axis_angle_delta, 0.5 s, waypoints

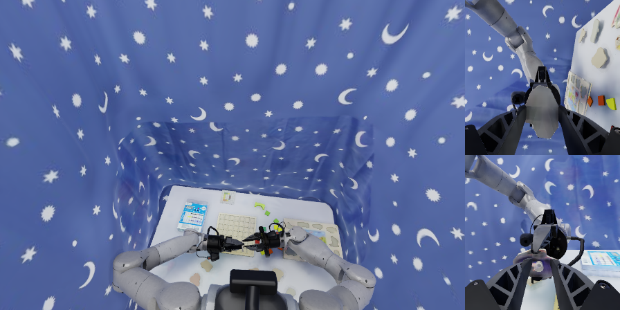R 297 -9 157, -19 98 4, 98 19 -9, 25. L 293 15 158, -5 -100 1, -8 -1 -100, 34. Camera -58 62 1242, 64 2 -77, 5 -100 2

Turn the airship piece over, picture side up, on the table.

right position: -0.1 0.1 0.1; rotation: 0.85 -0.52 -0.12 0.4; gripper: 0.3
left gripper: 2.7
